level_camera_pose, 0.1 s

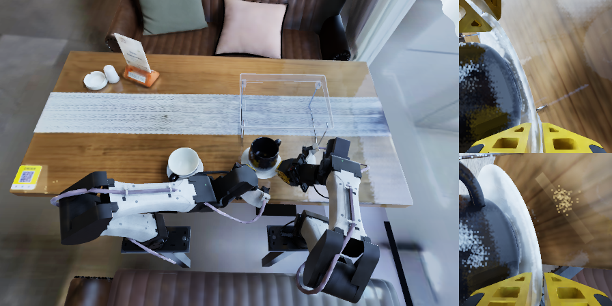R 176 752 339, -68 63 37, 49 77 -41, 6. L 78 749 327, 48 62 62, -38 78 -49, 5. Camera 873, 2 88 47, 100 -2 0
R544688335432563537549577459006 L519687332548562562462578451005

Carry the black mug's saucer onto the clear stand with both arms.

R549676337436561546549579463000 L525676334556561556455579458000
